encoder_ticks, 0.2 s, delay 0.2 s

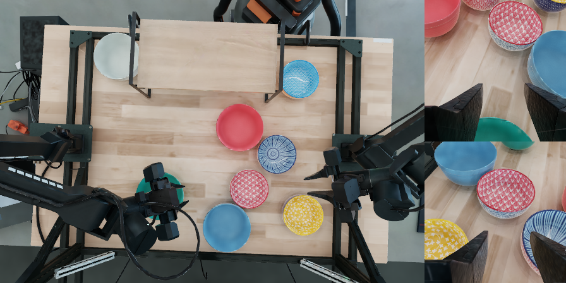R joints 48 29 26 -41 25 19, -95 -275 154, -21 76 -61, 96 28 3, 37. L joints -29 89 62 -25 -25 -42, -130 77 167, 9 -68 -73, -94 -30 16, 36. Camera 3 -6 799, 2 1 -100, 3 -100 -1
2594,2375,2346,1581,2332,2264,37,1721,3061,2749,1768,1769,1573,36

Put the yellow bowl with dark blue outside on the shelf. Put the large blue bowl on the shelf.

2647,2470,2398,1512,2268,2351,36,1723,3250,3017,1570,1826,1499,36
